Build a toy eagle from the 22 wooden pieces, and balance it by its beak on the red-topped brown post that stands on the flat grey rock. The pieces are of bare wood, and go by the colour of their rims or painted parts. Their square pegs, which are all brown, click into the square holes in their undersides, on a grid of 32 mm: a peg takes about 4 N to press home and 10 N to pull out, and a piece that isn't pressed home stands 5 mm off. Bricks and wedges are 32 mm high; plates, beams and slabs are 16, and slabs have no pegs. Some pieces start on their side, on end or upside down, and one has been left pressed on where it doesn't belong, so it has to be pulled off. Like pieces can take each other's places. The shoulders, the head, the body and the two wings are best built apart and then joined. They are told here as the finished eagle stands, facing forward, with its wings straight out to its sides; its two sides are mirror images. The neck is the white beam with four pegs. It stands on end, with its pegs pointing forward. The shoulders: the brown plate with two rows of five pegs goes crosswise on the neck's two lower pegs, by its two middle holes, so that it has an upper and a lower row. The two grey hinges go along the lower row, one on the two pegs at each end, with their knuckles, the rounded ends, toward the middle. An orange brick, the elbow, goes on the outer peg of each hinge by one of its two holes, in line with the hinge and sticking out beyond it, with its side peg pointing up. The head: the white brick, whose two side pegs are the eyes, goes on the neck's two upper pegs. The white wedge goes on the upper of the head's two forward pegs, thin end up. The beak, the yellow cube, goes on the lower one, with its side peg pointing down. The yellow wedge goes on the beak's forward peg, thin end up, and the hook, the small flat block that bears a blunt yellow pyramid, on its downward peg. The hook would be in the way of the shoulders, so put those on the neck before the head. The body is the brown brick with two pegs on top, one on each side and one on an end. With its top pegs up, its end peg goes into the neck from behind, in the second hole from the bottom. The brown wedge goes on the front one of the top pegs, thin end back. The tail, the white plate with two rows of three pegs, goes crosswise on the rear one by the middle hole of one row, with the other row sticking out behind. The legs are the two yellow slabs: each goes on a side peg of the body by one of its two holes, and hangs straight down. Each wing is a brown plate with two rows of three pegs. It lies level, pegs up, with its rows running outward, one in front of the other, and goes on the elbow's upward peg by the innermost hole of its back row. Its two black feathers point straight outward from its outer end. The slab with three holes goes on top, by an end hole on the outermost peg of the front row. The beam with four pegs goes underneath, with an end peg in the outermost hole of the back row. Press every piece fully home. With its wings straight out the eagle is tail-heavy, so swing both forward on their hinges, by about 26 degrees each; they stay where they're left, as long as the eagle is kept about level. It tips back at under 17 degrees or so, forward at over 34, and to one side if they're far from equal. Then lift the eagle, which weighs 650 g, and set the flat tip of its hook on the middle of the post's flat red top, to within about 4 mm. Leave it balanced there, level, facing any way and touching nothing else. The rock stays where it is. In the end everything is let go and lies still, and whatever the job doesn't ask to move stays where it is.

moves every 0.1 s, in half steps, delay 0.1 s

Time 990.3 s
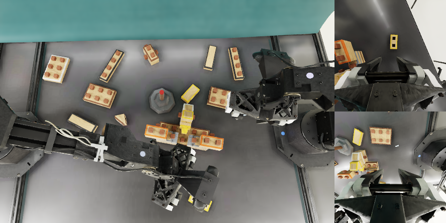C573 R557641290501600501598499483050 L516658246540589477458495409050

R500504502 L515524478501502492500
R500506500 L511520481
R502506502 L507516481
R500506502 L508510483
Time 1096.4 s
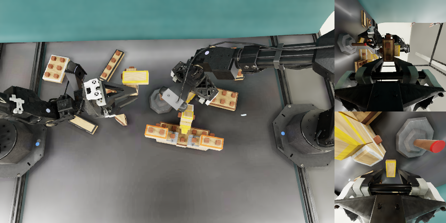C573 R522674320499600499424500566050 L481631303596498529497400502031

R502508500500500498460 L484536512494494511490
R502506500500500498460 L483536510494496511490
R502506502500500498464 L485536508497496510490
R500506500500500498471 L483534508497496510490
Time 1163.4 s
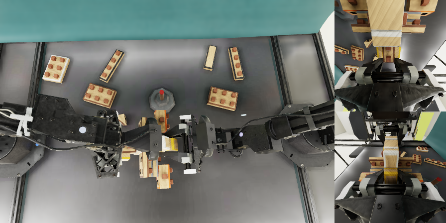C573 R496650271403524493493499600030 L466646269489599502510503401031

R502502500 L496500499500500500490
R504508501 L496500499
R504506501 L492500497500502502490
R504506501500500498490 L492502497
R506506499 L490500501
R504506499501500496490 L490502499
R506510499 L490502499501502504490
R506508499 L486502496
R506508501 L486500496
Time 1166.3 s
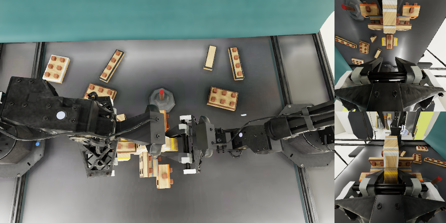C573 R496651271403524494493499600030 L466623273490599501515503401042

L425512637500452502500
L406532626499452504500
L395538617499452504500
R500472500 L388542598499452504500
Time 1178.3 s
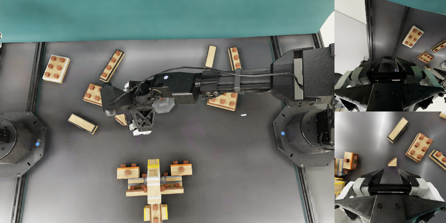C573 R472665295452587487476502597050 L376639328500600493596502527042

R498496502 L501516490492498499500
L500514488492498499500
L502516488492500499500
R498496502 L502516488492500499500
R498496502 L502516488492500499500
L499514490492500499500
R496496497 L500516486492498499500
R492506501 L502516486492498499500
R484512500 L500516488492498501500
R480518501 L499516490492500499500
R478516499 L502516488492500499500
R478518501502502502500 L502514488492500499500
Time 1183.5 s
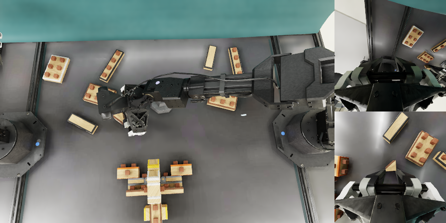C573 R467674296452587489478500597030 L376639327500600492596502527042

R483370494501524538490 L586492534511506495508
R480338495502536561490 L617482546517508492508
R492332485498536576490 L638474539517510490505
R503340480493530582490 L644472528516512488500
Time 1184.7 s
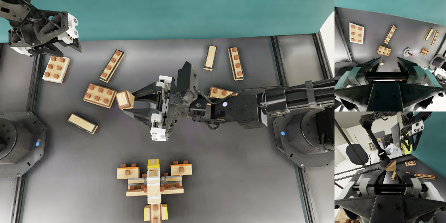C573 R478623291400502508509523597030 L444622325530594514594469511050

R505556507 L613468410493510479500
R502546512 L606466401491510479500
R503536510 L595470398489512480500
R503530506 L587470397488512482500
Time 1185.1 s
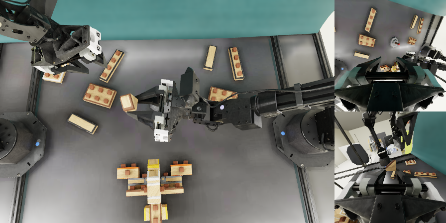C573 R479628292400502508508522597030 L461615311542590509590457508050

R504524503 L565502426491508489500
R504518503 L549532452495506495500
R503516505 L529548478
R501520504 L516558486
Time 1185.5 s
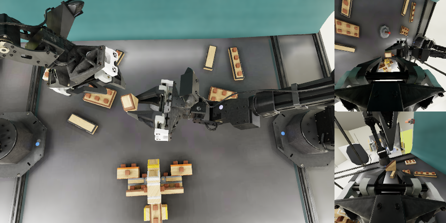C573 R479629293400501508508522597030 L473614298551586503586449506050

R502514502 L512554489
R504516501 L507550491
R501514504 L505544493
R502514502 L501538494499500506500
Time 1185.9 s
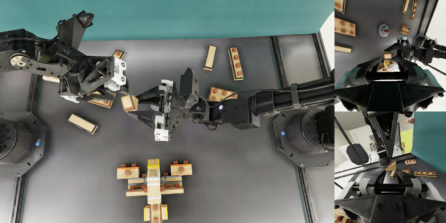C573 R479630293400502508508522597030 L475618296551586503586449506050

R502514500 L499532496499500506500
R502514500 L496528499499500506500
R504516503 L496526497499500506500
R503514505 L496522497499500506500
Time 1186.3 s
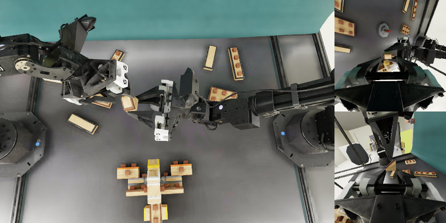C573 R479630293400502508508522597030 L476620296552586503585448506050

R502514502 L496524497499500508500
R504514503 L494524499499500506500
R502514500 L496522499499500506500
R502514502 L496522499499500506500
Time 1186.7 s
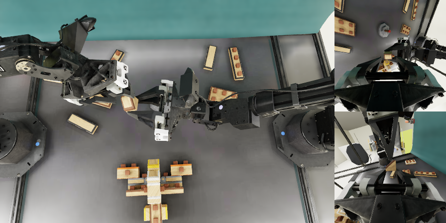C573 R479630293400502508508522597030 L476620296551586504585448507050

R503514505 L496520499499500506500
R502516502 L494522499499500506500
R504514503 L496522499499500506500
R502516502 L494520497499500506500
R502516500 L496522499499500506500
R504516503 L494524499499500506500
R502514502 L496520499
R504514503 L496522499497500506500
R502514502 L496522497497502506500
R502514502 L494522501499500506500
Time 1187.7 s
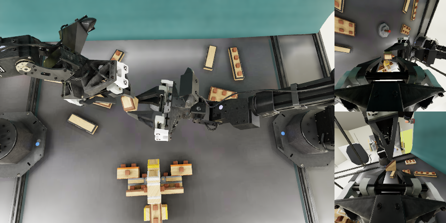C573 R479630293400502508508522597030 L476620295552586503585448507050

R504514503 L494522501499500506500
R504514503 L494522501499500506500
R504514503 L494522499499500506500
R502514502 L494520499499500506500
R502514500 L494522501499500506500
R504514503 L494522499499500508500
R504516503 L494520499499500506500
R503514505 L494522501499500506500
R502516502 L496522499
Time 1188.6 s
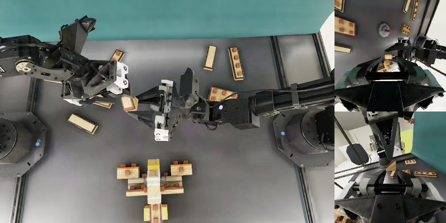C573 R479630293400502508508522597030 L476620296551586504586449507050

R502514502 L496520499499500506500
R504514503 L501532494499500508500
R504516503 L504546488501502510500
R502514502 L506550489501502510500
R504514503 L507548491501502510500
R502514502 L505542497501502508500
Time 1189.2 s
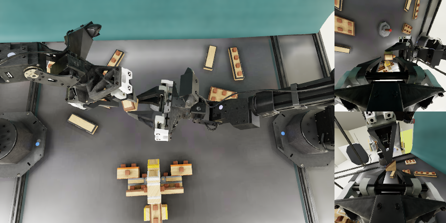C573 R479630293400502508508522597030 L477624294549587504587450506050

R504514503 L500538498499500508500
R502514500 L498532500499500506500
R504516503 L496530497499500506500
R503514505 L496528499499500506500
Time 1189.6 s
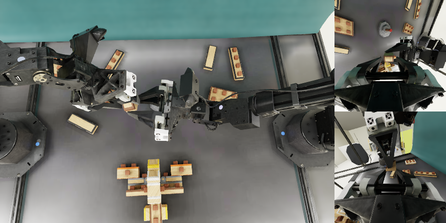C573 R479630293400502508508522597030 L478626294549587504587451505050

R502516500 L494526497499500508500
R502514500 L494524499499500506500
R502514502 L494524497499500506500
R504514503 L494522497499500506500
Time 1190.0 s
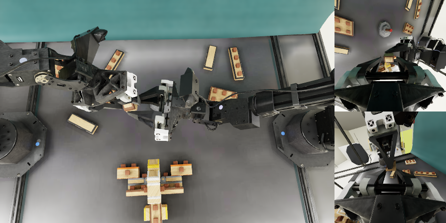C573 R479630293400502508508522597030 L479626294549587504587451506050

R502514500 L492522499499500506500
R502514500 L494522499499502506500
R502514502 L492522499499500506500
R502514502 L492522499499500506500
R502514502 L494524501499500506500
R502510502 L494522499499500506500
R502516500 L494522499499500506500
R504512503 L492520501499500506500
R502510502 L494522499499502506500
R502510502 L492524499499500508500
R502510502 L492524499499500508500
R502510502 L492522499499500506500
R502510500 L494520499
R502510500 L494520501
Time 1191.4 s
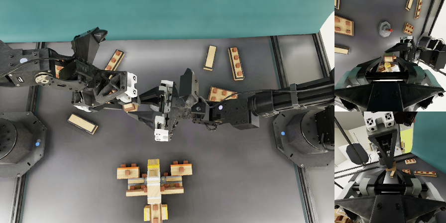C573 R479631293400502508508522597030 L479627294549587504587451506050

R502506502 L494522499499500506500
R502504500 L494522499499500506500
L494522499499500506500
R501504504 L492522501499500506500
R502506502 L492520499499502506500
L492520497499502506500
L494520501
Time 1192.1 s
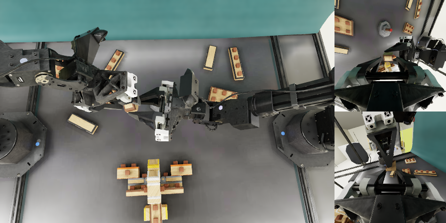C573 R479631293400503508508522597030 L479627294549587504587451506050

L494520501501500506500
L492520499499500506500
L494518501
L494522499499502506500
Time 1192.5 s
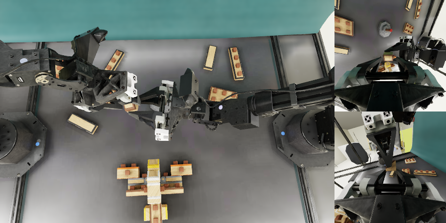C573 R479632293400503508508522597030 L479627294549587504587451506050

L494522499499500506460
L494520501499500506460
L494522501499500506463
L498518500499500504470
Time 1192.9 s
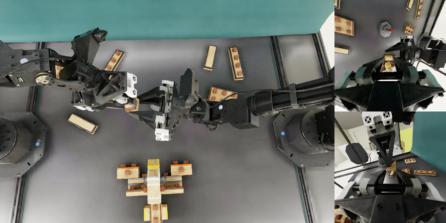C573 R479632293400503508509522597030 L478627294548587504587452506030

L496518501499500504470
L498518500499500504470
R500496500 L498518500
L496518499
L498518500
L496518499
L496518499
L496520499
L496518501
L496518501
L496518499
L496518501
L496518501
L498518500
L496520501
R498496498 L496520501
L496518499
L496520499
L496516499
L496518501
L496520497
L496518499
L496520501
L498518500
L496518501
L496518499
L496518497
R500502500500498500521 L496520497
R500498502500500500521 L498518500
R500500500500500500518 L496518499
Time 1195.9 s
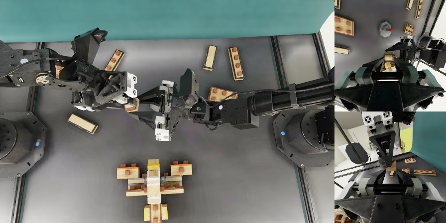C573 R479632293400503508508523597040 L478627294548587504587452506030

L496518501
R499494504 L496518499
R500496500 L496518501
L496518499
R522488499 L494516499
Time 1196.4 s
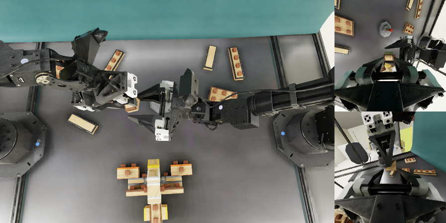C573 R479632293400504508509523597050 L478627294548588504587452506030

R549482497 L496512499
R575460494 L496510501
R590446494500500500500 L498510500
R543468494497498477500 L498508500
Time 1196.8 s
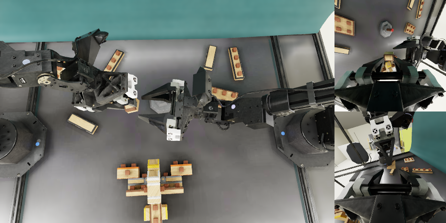C573 R488628293400504508509523597050 L478628294548588504588452506030

R493494491495496459500 L498510502
R471518492495496445500 L498510502
R469516490495496445500 L498508502
R481508489493496445500 L498508502
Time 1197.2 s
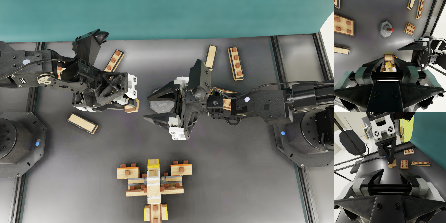C573 R489629292405530506513522597050 L478628294548588504588452506030

R493506489494496443500 L498508500
R509498491496496443500 L498508500
R521490491496498443500 L498508500
R538482491496498443500 L498508500
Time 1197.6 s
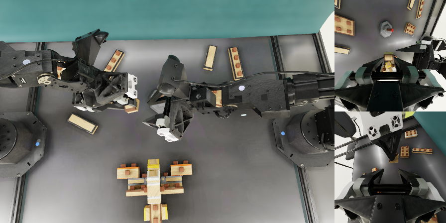C573 R490631289422562502519520596050 L478628294548588504588452506030

R547476494498498443500 L498510500
R563464496498500441500 L496506499
R573458496500500441500 L498508500
R585448495500500441500 L509512477499502510490
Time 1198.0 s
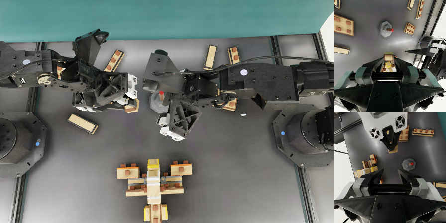C573 R502627288454589500524513596050 L478628294548588504588452506030

R593438497500502441500 L522516455500504518490
R598438495500502443500 L538516416504508527490
R597440497499502447500 L550516388508508533490
R564458501499502462500 L548518369515506534490
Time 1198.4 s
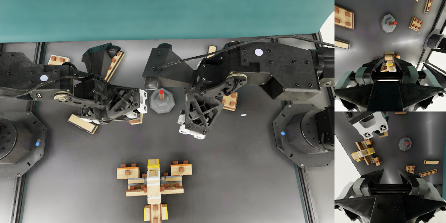C573 R519617287488599499527504596050 L483632281533594503594467504030

R533480509500502470500 L543518365520504533490
R505508511500504484500 L533514365527500526490
R488528515501502494500 L524514366531496522490
R484532516 L512508364537492513490
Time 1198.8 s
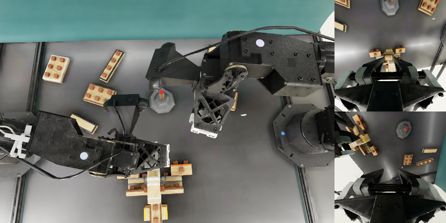C573 R523615287500600498527501596050 L489636260517597514598482502030

R487532518 L503508363539492507490
R494528517 L495506374536492499490
R496522516 L492506384533492494490
R496516514 L504520430523494495490
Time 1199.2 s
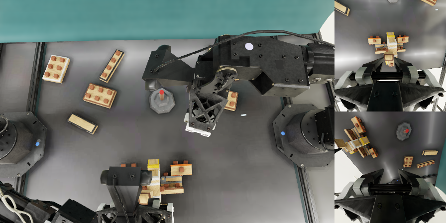C573 R522619288499600499527502596050 L489640232512592538599486504030

R499512510 L518530470513496496490
R499510510 L523532507506494497490
R501508508 L522528519503496496490
R501510508 L517518521
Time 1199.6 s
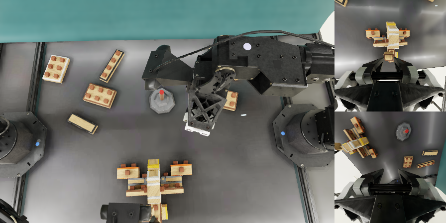C573 R521620289499600499527502596050 L491646227513590542599484503030

R499508508 L511516524
R499506508 L507516521
R499508510 L503510521
R499508508 L502504518
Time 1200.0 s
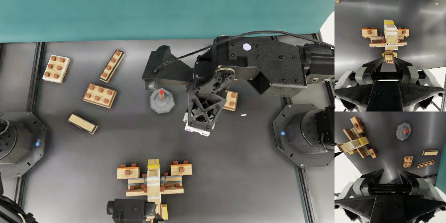C573 R521620289499600498527502596050 L492649228514590541599483503030

R501506508 L502498516
R499508510 L500496518
R499506510 L502496518
R499506508 L502498518
R499506508 L500498516
R499508508 L500498516
R499506508 L500496516
R499508510 L500498516
R499506508 L500496516
R501508508 L500496516
R499508508 L500496514
R501508510 L500496516
R499506510 L500496516
R499506510 L500496516
R499506508 L502496518
R499506508 L500496516
R501508508 L502494514
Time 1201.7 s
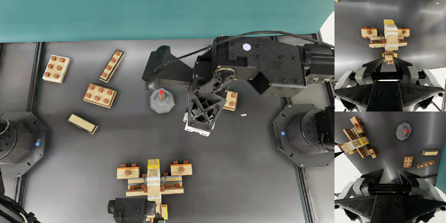C573 R522620289499600498527502596050 L492650228514590542599483503030

R499506508 L500496512
R499506508 L498496512
R499508508 L498496512
R501506508 L498496512
R499508508 L497496508
